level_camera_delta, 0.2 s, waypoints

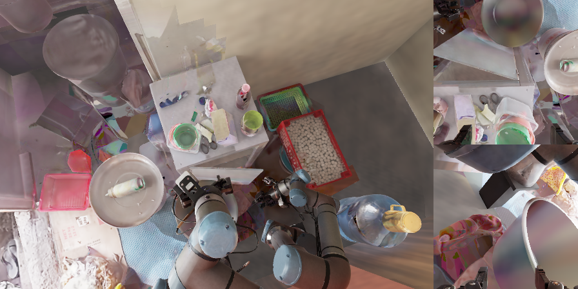R 226 1439 57, -65 64 -40, -76 -60 26, 57. L -37 797 96, -14 88 45, -96 0 -29, 88. Camera 1705, 0 96 26, 100 0 0

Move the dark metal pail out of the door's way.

R483507489497499495501
